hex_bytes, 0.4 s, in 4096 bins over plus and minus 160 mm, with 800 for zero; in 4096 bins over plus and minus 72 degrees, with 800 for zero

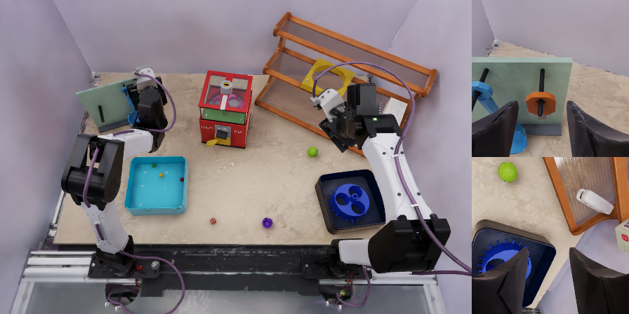R 328 745 482, 4 82 57, 74 -41 53, 44. L -281 784 681, -38 9 92, 92 1 38, 52. Camera 963, 2 88 48, 100 -2 0

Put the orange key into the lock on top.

8008008008008008007E27FF8088037FD8017FD6B3
